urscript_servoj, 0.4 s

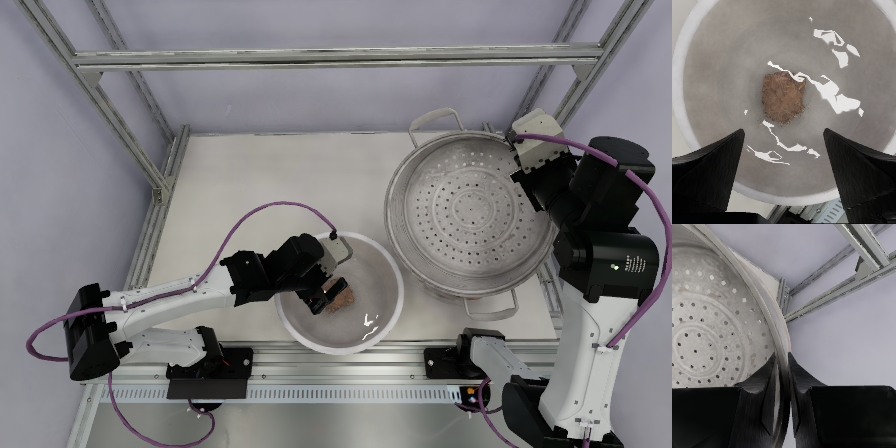R joints -6 57 101 -64 -4 -40, 233 -339 459, 94 0 -35, 21 -79 57, 9. L joints -63 68 50 -30 -4 -4, 153 35 149, 37 -55 -75, -83 -55 0, 84. Camera -165 -16 953, 51 2 -86, 1 -100 -2
servoj([-0.0986, 1.0028, 1.7572, -1.1119, -0.0783, -0.6961]) # right
rq_move(228) # right
servoj([-1.1008, 1.1915, 0.8686, -0.5189, -0.0744, -0.0731]) # left
rq_move(2) # left

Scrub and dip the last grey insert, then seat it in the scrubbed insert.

servoj([-0.3478, 0.9280, 1.5555, -0.9720, -0.1827, -0.3616]) # right
rq_move(255) # right
servoj([-1.1005, 1.1816, 0.9050, -0.5783, -0.0776, -0.0885]) # left
rq_move(0) # left
